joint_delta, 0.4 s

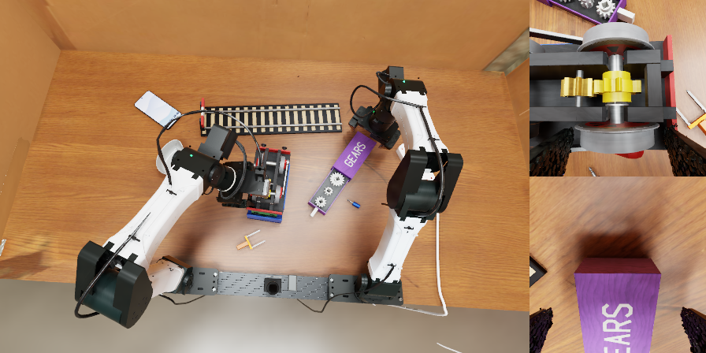R joints -2 128 109 -68 0 31, 442 -273 73, 2 0 -100, -55 -83 -1, 88. L joints -21 82 59 -54 30 72, 232 69 147, 0 -54 -84, -99 10 -6, 62. Camera 28 31 901, 31 1 -95, 5 -100 1

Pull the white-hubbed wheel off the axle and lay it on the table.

R539371369551473389477 L500500500500493498468
